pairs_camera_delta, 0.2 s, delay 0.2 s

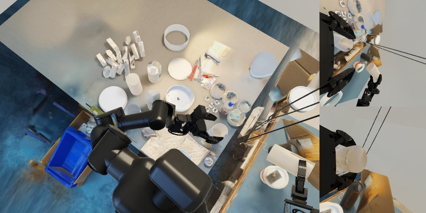R 643 256 923, 32 -88 34, 43 46 78, 84. L 300 111 1003, 93 15 35, 10 79 -61, 105. Camera 1280, 0 -29 -96

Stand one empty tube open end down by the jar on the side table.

R: position x=+50 y=+35 z=-27 rotation rx=-9.5 ry=+10.6 rz=-2.0 grip=-15 | L: position x=+9 y=+1 z=+22 rotation rx=+4.7 ry=-7.7 rz=+2.0
